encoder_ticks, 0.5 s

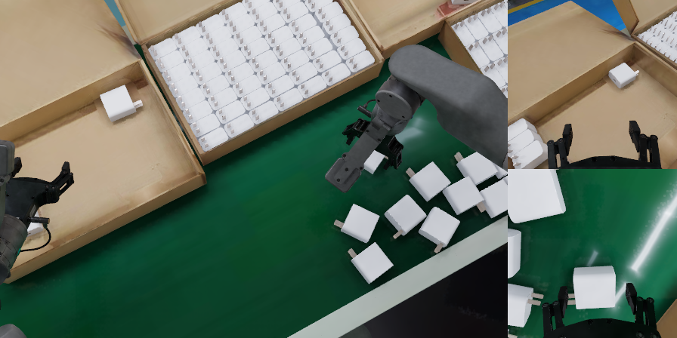R joints 76 43 -97 -79 -5 -8 71, 450 -215 38, -3 4 -100, 71 71 1, 70. L joints 3 16 -22 -116 12 55 -50, 467 330 150, 80 -20 -57, -25 -97 -1, 70. Camera 124 46 1097, 29 -5 -96, -16 -99 0
2918,2534,939,1153,1991,1959,2860,70,2084,2227,1795,733,2181,2672,1483,70

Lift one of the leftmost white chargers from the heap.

2919,2518,900,1176,1995,1955,2829,70,2084,2227,1795,733,2181,2672,1483,70
